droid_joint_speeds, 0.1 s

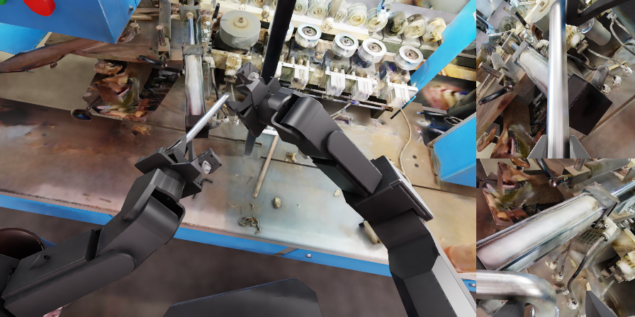R joints -59 19 45 -95 -40 -2 61, 574 -9 342, 73 52 -44, 66 -70 26, 38. L joints 71 -45 -78 123 26 21 -55, 479 104 337, 89 -35 -30, -46 -57 -69, 14. Camera 230 88 766, 42 -16 -89, -18 -98 9

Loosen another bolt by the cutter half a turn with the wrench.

[0.02, 0.14, -0.08, -0.35, -0.09, -0.09, 0.17, 0.60, -0.02, -0.02, -0.01, -0.01, -0.01, 0.00, 0.05, 1.00]
